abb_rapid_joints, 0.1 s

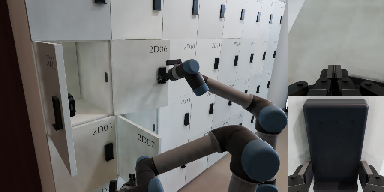R joints -143 -84 63 -123 -135 27, 504 89 627, 89 -21 -41, -23 -97 0, 50. L joints -126 -95 118 -89 -152 26, 286 497 203, 60 -67 -43, 29 -32 90, 1. Camera -333 959 888, 73 -62 -30, -65 -76 0
T_ROB_R: MoveAbsJ [-142.5,-84.4,63.0,-123.2,-135.1,26.8], vmax, fine, tool0;
T_ROB_R: g_MoveTo 49.6;
T_ROB_L: MoveAbsJ [-126.1,-95.1,118.3,-89.5,-152.3,26.2], vmax, fine, tool0;
T_ROB_L: g_MoveTo 1.1;

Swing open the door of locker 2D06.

T_ROB_R: MoveAbsJ [-139.2,-83.8,61.5,-117.4,-140.7,33.3], vmax, fine, tool0;
T_ROB_R: g_MoveTo 39.4;
T_ROB_L: g_MoveTo 0.0;
